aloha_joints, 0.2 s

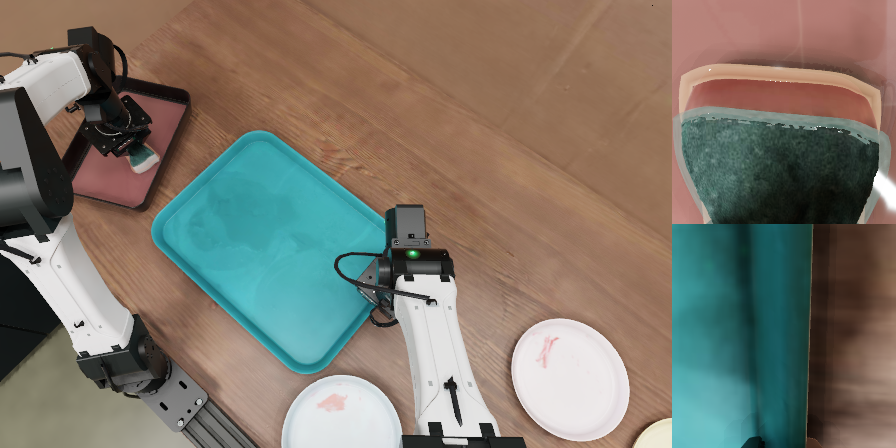R joints 39 129 96 -53 -7 40, 334 46 17, -2 14 -99, 0 -99 -14, 11. L joints 51 121 86 -48 -7 -35, 250 587 34, -2 16 -99, 100 -7 -3, 29. Camera 167 7 761, 27 23 -93, 65 -76 0
[0.882, 2.109, 1.500, -0.846, -0.115, -0.609, 0.30, 0.684, 2.258, 1.672, -0.917, -0.125, 0.697, 0.12]

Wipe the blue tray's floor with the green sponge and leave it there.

[0.886, 2.081, 1.616, -0.942, -0.116, -0.595, 0.16, 0.684, 2.258, 1.672, -0.917, -0.125, 0.697, 0.00]
